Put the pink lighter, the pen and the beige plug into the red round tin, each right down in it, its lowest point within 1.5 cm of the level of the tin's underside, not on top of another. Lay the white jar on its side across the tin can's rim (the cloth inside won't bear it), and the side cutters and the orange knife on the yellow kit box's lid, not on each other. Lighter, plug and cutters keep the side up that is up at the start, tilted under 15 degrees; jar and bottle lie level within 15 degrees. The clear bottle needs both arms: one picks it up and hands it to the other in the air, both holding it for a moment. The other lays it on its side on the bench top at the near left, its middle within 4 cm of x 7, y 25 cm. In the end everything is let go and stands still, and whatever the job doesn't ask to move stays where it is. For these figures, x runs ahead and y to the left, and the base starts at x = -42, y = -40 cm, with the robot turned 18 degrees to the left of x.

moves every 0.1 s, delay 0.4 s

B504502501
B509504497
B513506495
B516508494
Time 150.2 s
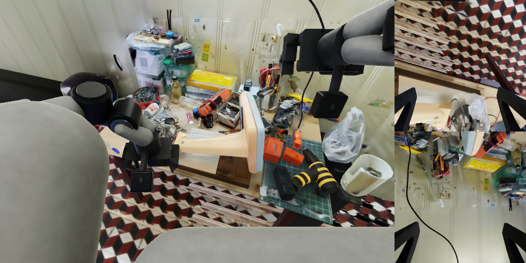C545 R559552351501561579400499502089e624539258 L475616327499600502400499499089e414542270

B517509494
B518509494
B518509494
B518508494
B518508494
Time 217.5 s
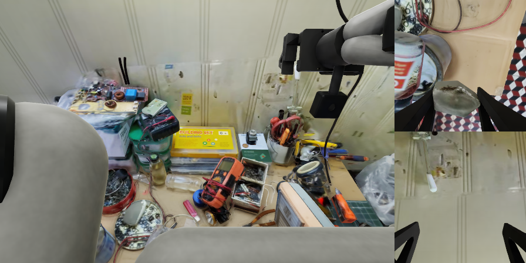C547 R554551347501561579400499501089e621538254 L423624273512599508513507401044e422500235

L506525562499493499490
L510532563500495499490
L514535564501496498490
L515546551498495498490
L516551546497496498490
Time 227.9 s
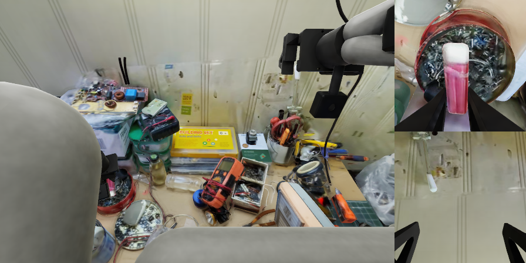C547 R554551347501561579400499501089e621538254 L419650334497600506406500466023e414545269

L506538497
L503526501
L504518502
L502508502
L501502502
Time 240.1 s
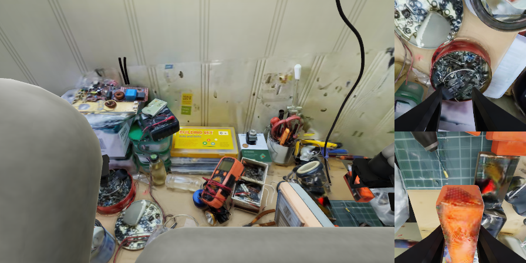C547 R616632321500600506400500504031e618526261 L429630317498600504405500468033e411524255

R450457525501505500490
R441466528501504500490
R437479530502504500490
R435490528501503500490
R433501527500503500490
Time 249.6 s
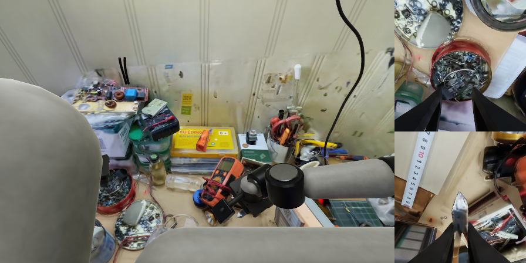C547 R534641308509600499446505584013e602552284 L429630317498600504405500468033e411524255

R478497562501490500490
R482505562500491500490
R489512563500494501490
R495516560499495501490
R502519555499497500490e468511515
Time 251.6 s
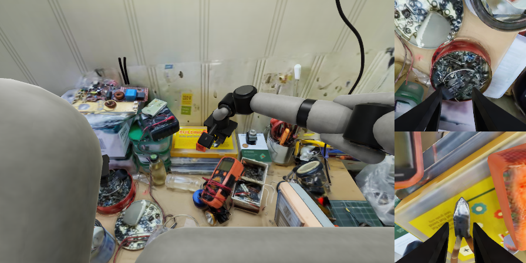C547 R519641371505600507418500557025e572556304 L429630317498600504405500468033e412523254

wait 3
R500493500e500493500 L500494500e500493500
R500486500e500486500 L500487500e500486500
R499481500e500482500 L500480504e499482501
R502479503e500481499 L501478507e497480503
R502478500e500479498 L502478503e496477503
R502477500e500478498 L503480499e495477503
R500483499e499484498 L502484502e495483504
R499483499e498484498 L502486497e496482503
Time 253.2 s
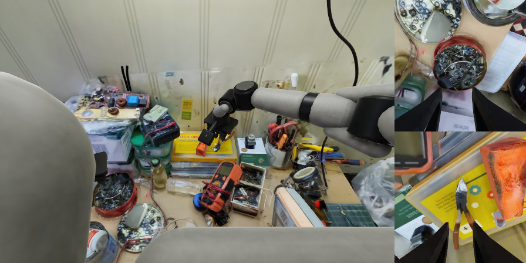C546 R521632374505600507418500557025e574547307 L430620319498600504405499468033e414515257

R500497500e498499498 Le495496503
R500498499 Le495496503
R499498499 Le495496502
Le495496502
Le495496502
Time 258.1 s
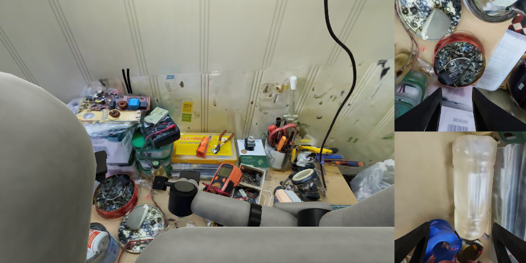C547 R493665334498593537516464592067e559597278 L431626320498600505405499469033e415520256

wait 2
R501502506501499501500
R501505513502498502500
R503516515
R501526512
R500527506
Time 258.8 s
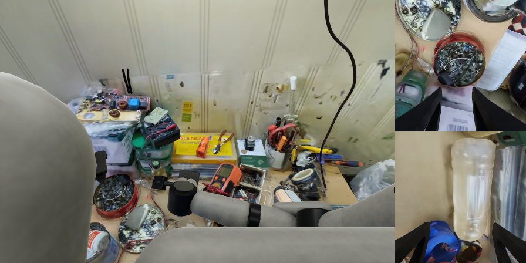C547 R492664336496593538515463592067e558598278 L431626320498600505405499469033e415520256

R494517505
R495506504
R497501501
R498499500500500500460
R499498500500500500460
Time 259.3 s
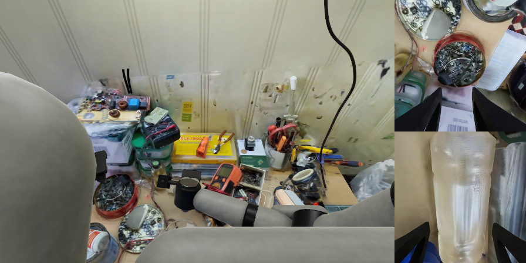C547 R493675342496592539515462591067e556599277 L431626320498600505405499469033e415520256

R499498500500500501460
R499498500500500501460
R500499500500500500460
R500498500500500500460
hold
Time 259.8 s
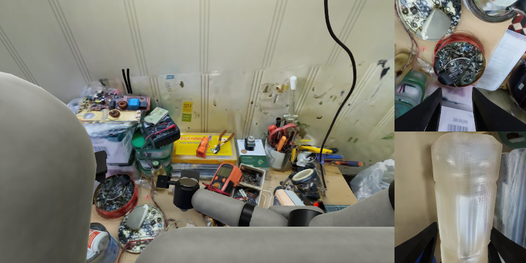C547 R492676343496592539515462591050e554599277 L431626320498600505405499469033e415520256

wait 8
R498490496500495500490
R498482493500489500490
R498475491500485500490
R500471495501486499490
R498464495501486499490
R496459493500486499490
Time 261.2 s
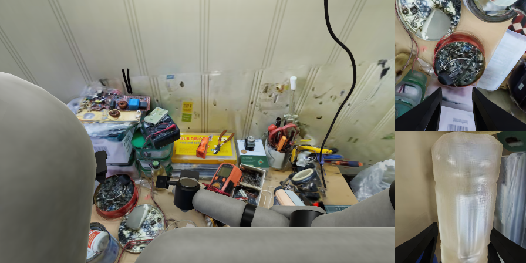C547 R491674341493592539511462592049e556598278 L431626320498600505405499469033e415520256

R496461498503486501490
R499469503505486504490
R498477500508479508490
R495479498511472511490
R493480497513468514490
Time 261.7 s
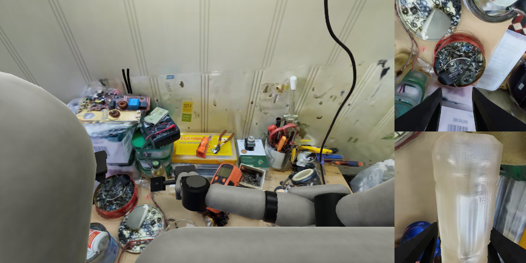C547 R487655337481591536486461591049e571590283 L431626320498600505405499469033e415520256

R493481497514467515490
R495482499515467515490 L507493498501501498540
R495485497514467514490 L514488497502502495540
R495486495514467514490 L531484493507505486530
R494484495515467515490 L541483490510508479510
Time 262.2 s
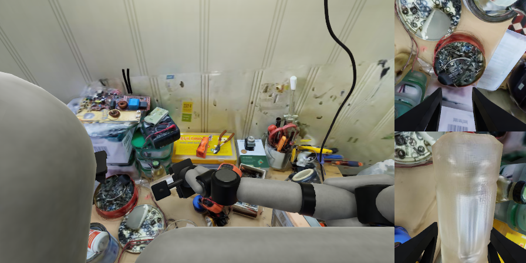C547 R482645333448578534459442570049e584584284 L431626320498600505405499469033e415520256

R493482496513470514490 L549486485513510473500
R488477496512471514490 L551488487515511470500
R488475500509479511490 L551493485512510473500
R489478504506487508490 L549496487509509477500
R494487504503494504490 L542507498507506485500
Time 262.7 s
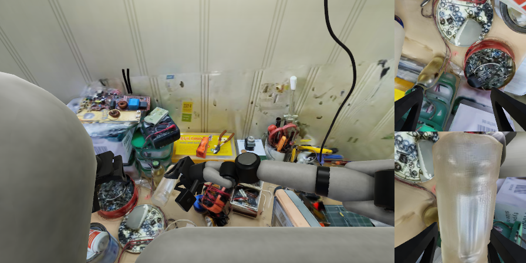C547 R479638328415552505450416520049e588577288 L448619317527595516406530482075e415517252

R497494504 L533521504504503492500
R500497503 L531528507501502496500
R500498503 L525529506
R500497503 L517523506
R500497503e500503498 L513516505
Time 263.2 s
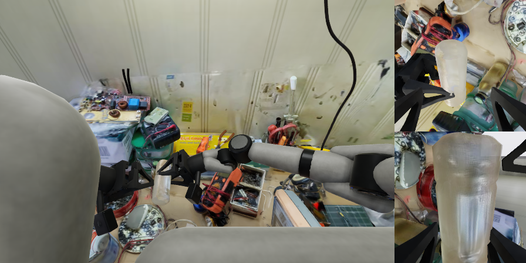C547 R474631328410542490458409501049e582575293 L468619313558578525420560499075e415519251

R499497502e500503498 L506507505
L501502503
R499501497 L499500502501499501460
L498500502501499501460
L499499501501500500460
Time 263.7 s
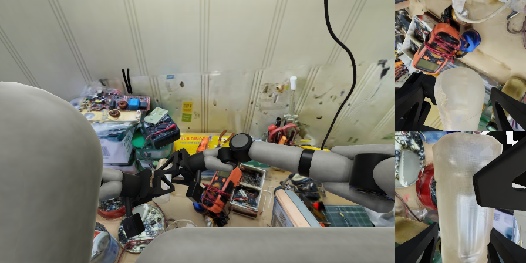C547 R475630330409541491459409501049e582575293 L479630315561575523422563500075e414531259

L501498501500500500460
L501498501500500500460
L501498501500500500460
L502498500
L501498500
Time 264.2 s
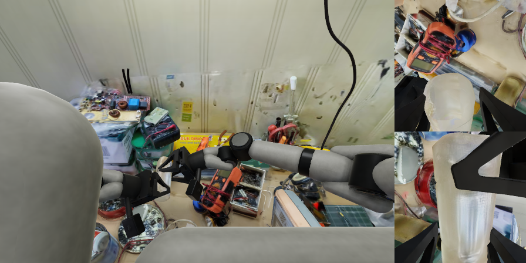C547 R475630330409541491459409500049e582575293 L477632315559577524421561499049e414531259

L501498500
L501498500
hold
L501498500
L501498500
L501498500
R501499500500500500526
R500498500500500500526 L501499499
R500498500500500500524
R500496501500500501506 L498500500
R507494502 L497500501
R513491502 L497500501
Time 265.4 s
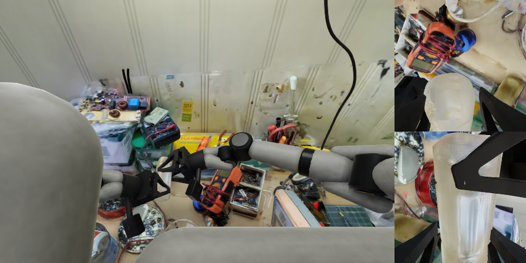C547 R475630330410542491458409500058e582575293 L478632315560577524421561499049e414531259

R527486503 L491499494500499501490
R539483506 L486497489499498502490
R544481508 L476494474498494504490
R543482508 L471490464498491505490
R532485507 L465488452496486508490
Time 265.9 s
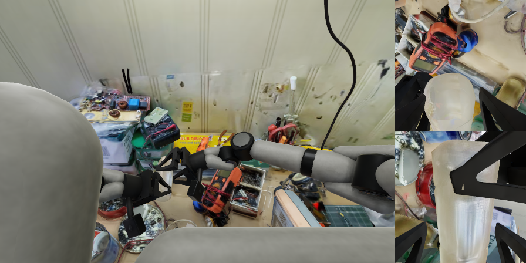C547 R478628329410541489459409500072e585573292 L478631315560577524421562499049e414529257

R523488506e515493493 L461487448495482511490
R511492503e508500494 L460487446494480513490
R505495502 L457489446493479515490
R503501499 L456494448493477515490
R502500498 L456498448493477515490
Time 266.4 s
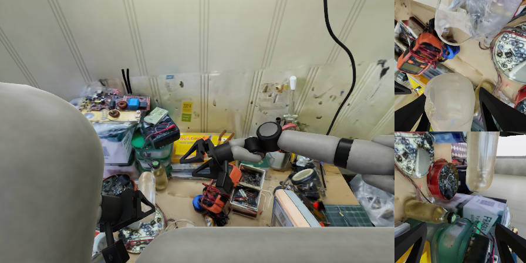C547 R495621331410542489458409499072e595566290 L466628295548583528418554481049e417516245

R502500499 L455510449493477515490
R502500499 L457519451493478515490
L463536457492480513490e486520512
L468548462492481512490e474539527
Re501505497 L480557477493484510490
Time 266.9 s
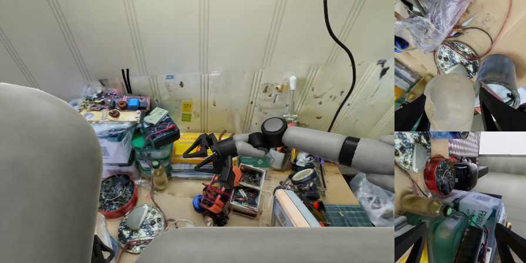C547 R495619333409541491459409499072e597566290 L448627271518594529421532447049e424502232

Re501505496 L487562486494486508490
L498565489494489505490
R501498503 L501564492496492504490
R501498503 L503551494497495503490
R501498503 L504540493498497501490
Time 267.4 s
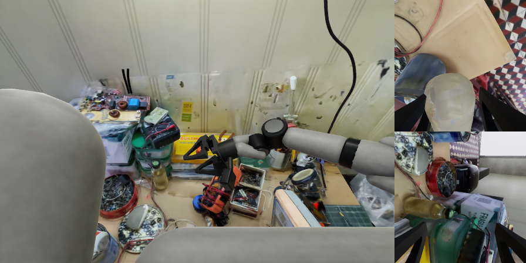C547 R496620331410541489458409500072e597567289 L430647254487597520440508420049e418516240

R500498501 L504525495
L499517497
L499507498
L496502498
L498499499500500500523
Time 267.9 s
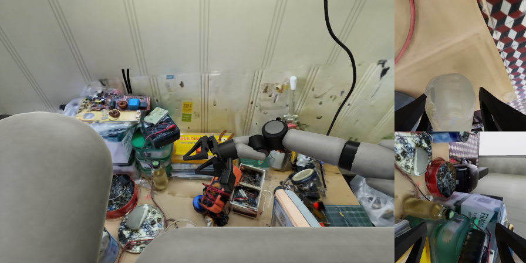C547 R496620331409541490459409501072e597568288 L430674252480597512449500414049e414545253

L498499499500500500523
L498499499500500500521
L498499499
L498499499
hold
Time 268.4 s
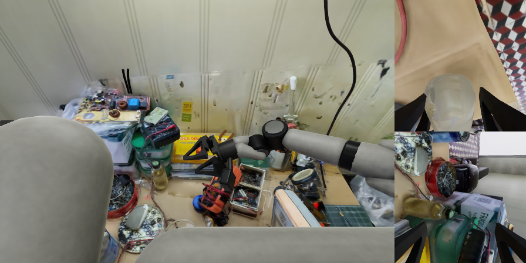C547 R496620331409541490459409500072e597568288 L430676252480597512449500414058e415549253

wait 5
L502491499
L503483498
L507467494
L507455497
L506449497
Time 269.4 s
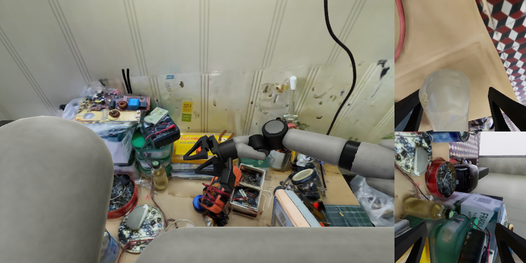C547 R496620331409541490459409500072e597568288 L430676252480597512449500414070e415546253

L503449497
L502461499
L500473500
L501486500
L503493501
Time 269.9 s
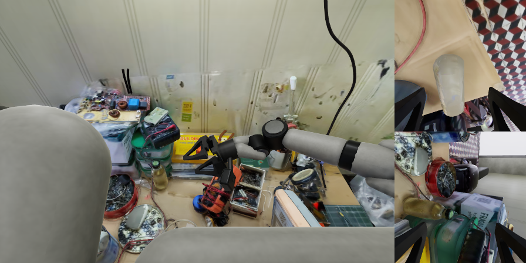C547 R496620331409541490459409500072e597568288 L435659248481597512449501414070e414534249

L502498498
L502498499
L502498499
L502498499
L502498499
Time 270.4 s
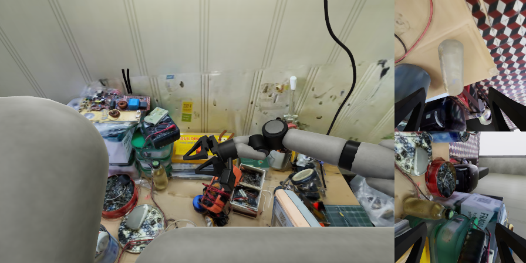C547 R496620331409541490459409500072e597568288 L434650248479597513450501414070e415524244

hold
hold
hold
hold
hold
hold
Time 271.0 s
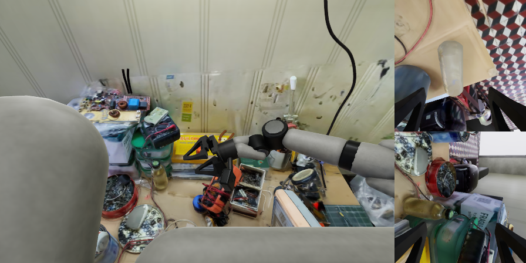C547 R496620331409541490459409500072e597568288 L435650248479597513449501414070e415523244

hold
hold
hold
hold
hold
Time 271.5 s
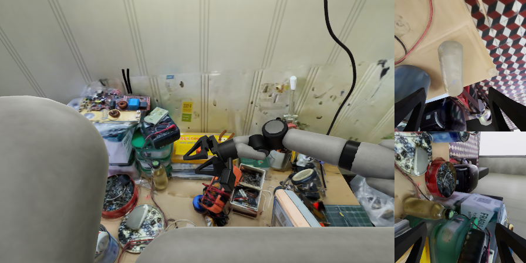C547 R496620331409541490459409500072e597568288 L435650248479597513449501414070e415523244

hold
hold
hold
hold
hold
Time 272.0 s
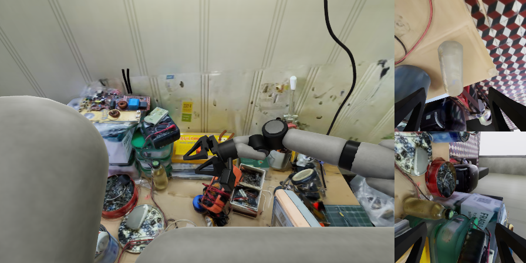C547 R496620331409541490459409500072e597568288 L435650248479597513449501414070e415523244

done
